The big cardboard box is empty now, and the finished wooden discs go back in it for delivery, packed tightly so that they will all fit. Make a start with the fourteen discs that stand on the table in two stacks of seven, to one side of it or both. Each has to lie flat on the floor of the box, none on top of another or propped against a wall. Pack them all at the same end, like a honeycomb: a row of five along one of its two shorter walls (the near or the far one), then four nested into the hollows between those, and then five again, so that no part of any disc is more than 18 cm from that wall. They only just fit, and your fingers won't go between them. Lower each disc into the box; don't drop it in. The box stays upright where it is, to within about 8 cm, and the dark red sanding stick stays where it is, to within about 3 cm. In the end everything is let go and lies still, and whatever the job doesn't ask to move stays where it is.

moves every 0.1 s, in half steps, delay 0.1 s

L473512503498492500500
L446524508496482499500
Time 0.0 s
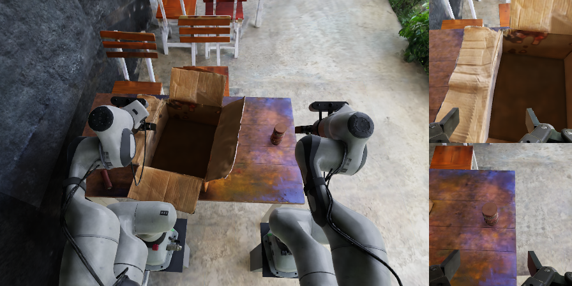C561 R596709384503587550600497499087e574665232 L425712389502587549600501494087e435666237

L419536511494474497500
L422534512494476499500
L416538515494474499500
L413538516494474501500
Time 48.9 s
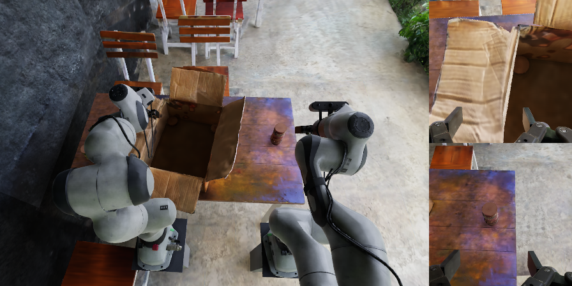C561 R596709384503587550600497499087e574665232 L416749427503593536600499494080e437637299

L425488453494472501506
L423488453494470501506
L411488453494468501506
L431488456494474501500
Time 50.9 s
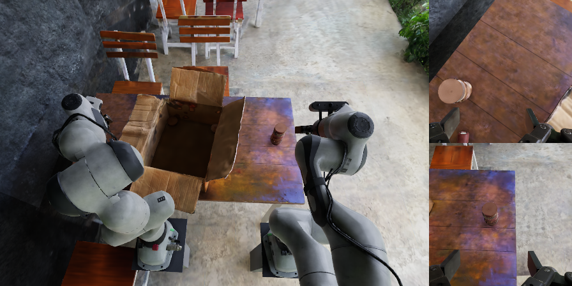C561 R596709384503587550600497499087e574665232 L359755409484595527582498557086e430637307

L428544482496472501500
L428550482496470501500
L423558479496466501500
L436548482496472501500
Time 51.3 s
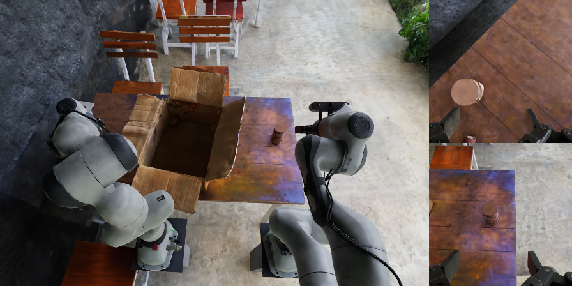C561 R596709384503587550600497499087e574665232 L350760407481595524575498566086e425638312

L438556484496474501500
L440562485496476501500
L440568483496476501500
L448560484495480503500
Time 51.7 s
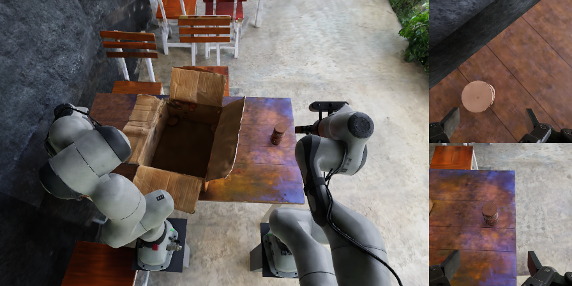C561 R596709384503587550600497499087e574665232 L342769404480595522567498574086e420640318

L458558488495486503500
L469552492495490503500
L475546493497494504500
L479540494498494502500
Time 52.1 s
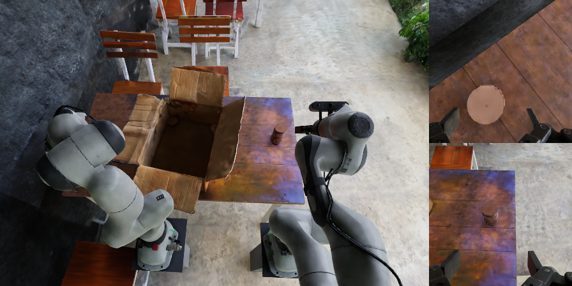C561 R596709384503587550600497499087e574665232 L337778403478596519563498578086e415643324

L481532492
L483526493
L487522495
L488520498
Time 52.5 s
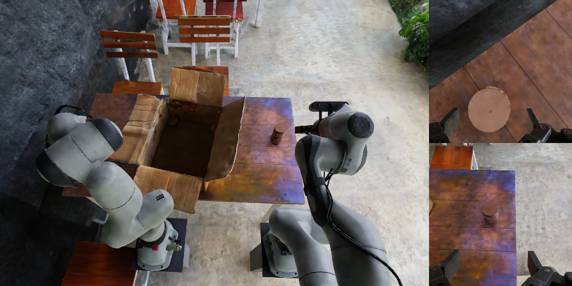C561 R596709384503587550600497499087e574665232 L335783402478596519562499579086e411645327

L488520498
L488520498
L490516498
L494510499
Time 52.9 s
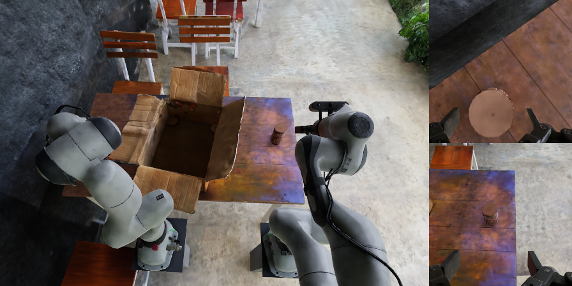C561 R596709384503587550600497499087e574665232 L334785401478596518561499579086e410646329

L496506501
L496502501
hold
hold
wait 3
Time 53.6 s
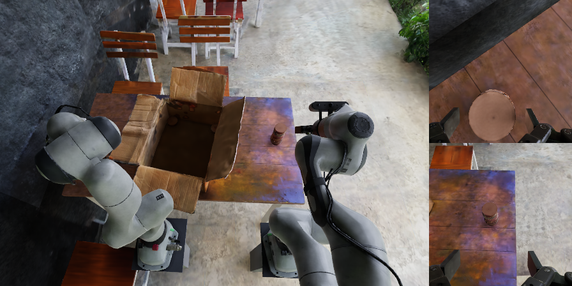C561 R596709384503587550600497499087e574665232 L334786401477596518561499579086e410647330

hold
hold
hold
hold
L500500498500500502460
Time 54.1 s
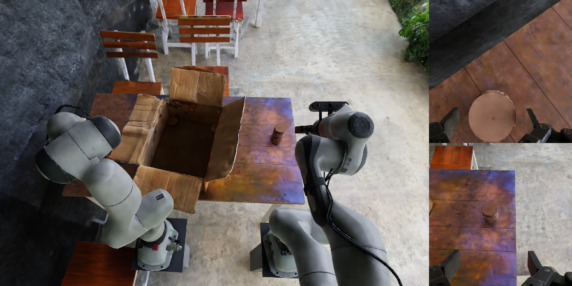C561 R596709384503587550600497499087e574665232 L334786402478596518561499579086e409647330

L500500498498500502460
L500500498500502502460
L502500500500502500470
L504500501500502500480
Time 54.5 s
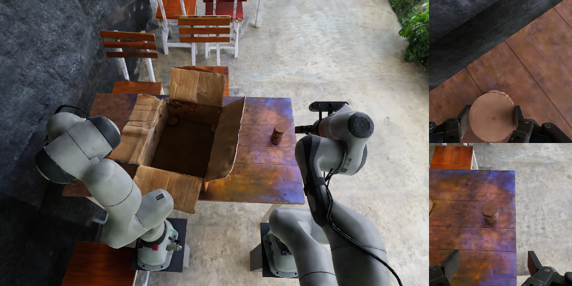C561 R596709384503587550600497499087e574665232 L333786401477596518561500580060e409647330

L504500501500502500480
L504500501500502500480
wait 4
L514456503
L528412505
L553376512500508500490
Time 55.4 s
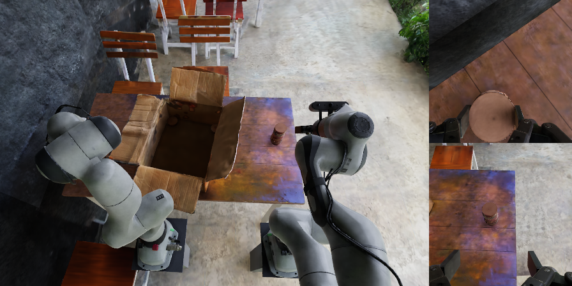C561 R596709384503587550600497499087e574665232 L334785402477596518561500579060e411646329

L575352512498512500490
L598350510498516500490
L613362505498518498490
L630384500500522498490
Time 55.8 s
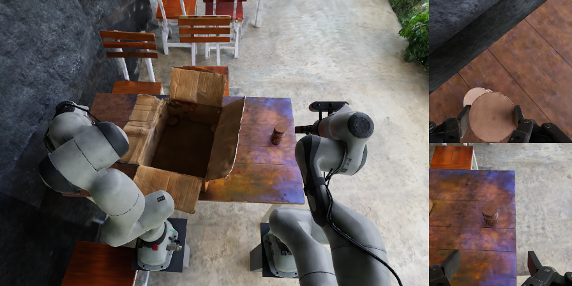C561 R596709384503587550600497499087e574665232 L342767408478596520568500574060e419641320

L638400500500524498490
L631422496498524500490
L618436492498522500490
L605446491498520500490
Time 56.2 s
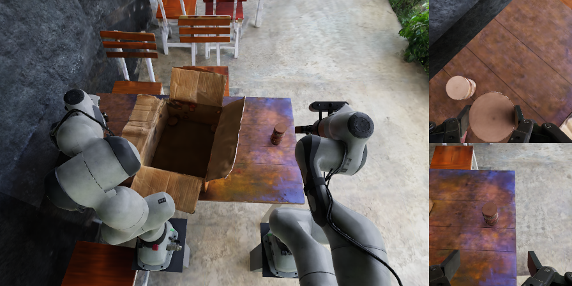C561 R596709384503587550600497499087e574665232 L361754412481596523576499565060e429637308

L574462486498514500490
L574466487498514500490
L581468489498514500490
L595466494498516500490
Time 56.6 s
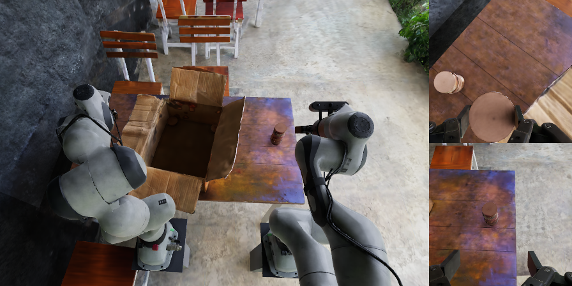C561 R596709384503587550600497499087e574665232 L372749413483596524581500559060e433637302

L577470490498512500490
L581470489500512500490
L585474490500512498490
L597474492500514498490
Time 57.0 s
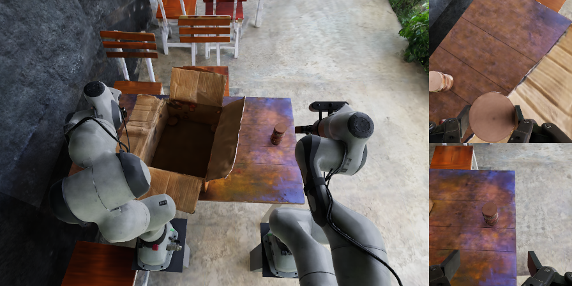C561 R596709384503587550600497499087e574665232 L383746416484596525586501552060e436637298

L580478489500510498490
L583480489500510498490
L587482490501510496490
L599484492499510496490
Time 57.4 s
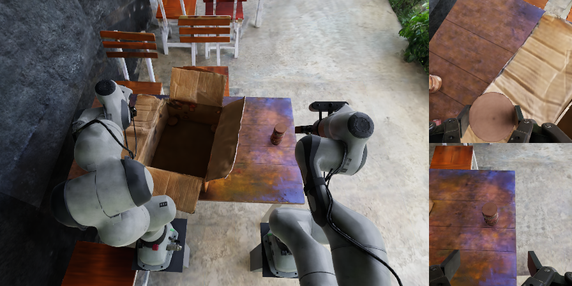C561 R596709384503587550600497499087e574665232 L396745418486595526590501544060e437637295

L580486489499506496490
L581488491498508498490
L585492494500508498490
L596496496500510498490
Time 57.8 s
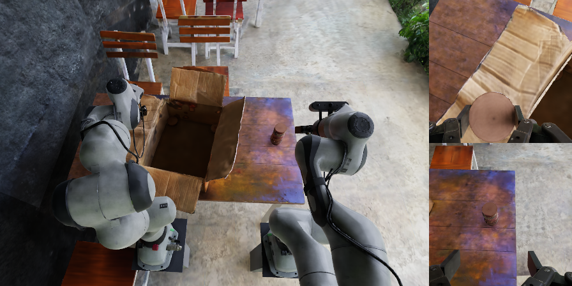C561 R596709384503587550600497499087e574665232 L406744420488596527593501537060e438637294

L577494492501506496490
L576500496501506496490
L577504500501508496490
L589510505500510498490
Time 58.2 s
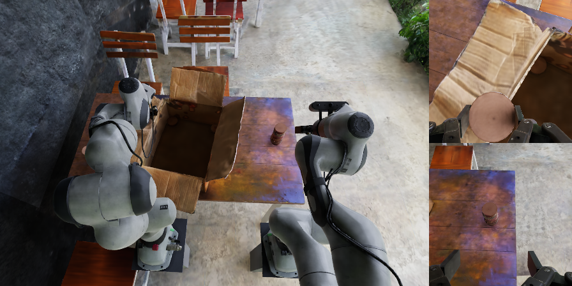C561 R596709384503587550600497499087e574665232 L418745421490596527595501531060e439637294

L571508503502506498490
L571520511503506496490
L572532520501508496490
L581542525501510496490
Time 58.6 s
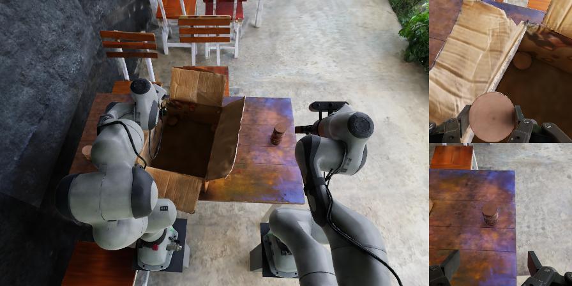C561 R596709384503587550600497499087e574665232 L429747422492596528597502524060e440637295

L565536522501506496490
L562544528501506496490
L559548534501508496490
L562556538500510498490
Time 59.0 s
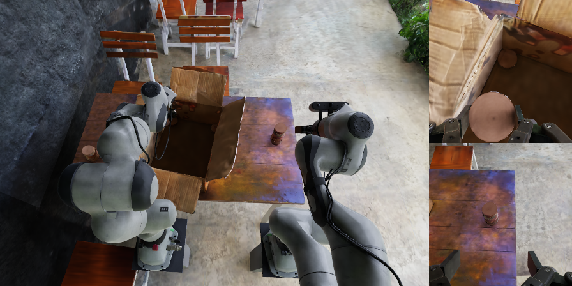C561 R596709384503587550600497499087e574665232 L439754425495596529599501516060e439637301

L549544534498506498490
L544552537498506500490
L541558542500506500490
L544568547500508500490
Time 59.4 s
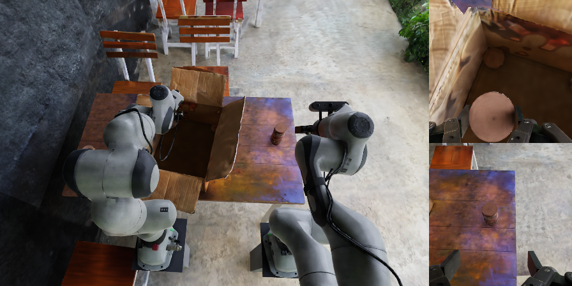C561 R596709384503587550600497499087e574665232 L446762429497596529599500510060e439638311

L535554539
L531562539498504498490
L527568538500504498490
L529578540500504498490
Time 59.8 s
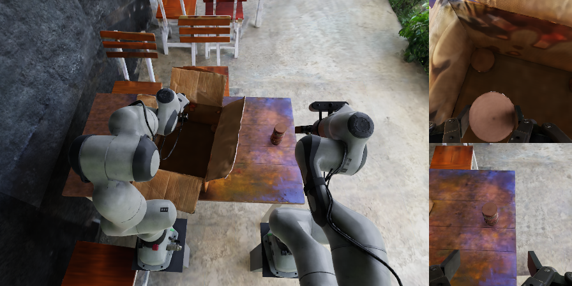C561 R596709384503587550600497499087e574665232 L450770432498596529600500506060e438640320

L522562533
L518568532
L512572533
L510576532
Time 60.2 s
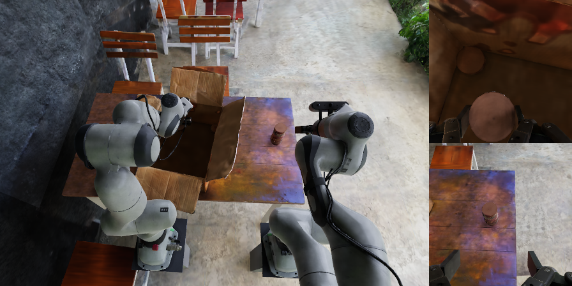C561 R596709384503587550600497499087e574665232 L453781435499596528600500503060e436643331

L511564529
L510560524
L506550523
L504542521
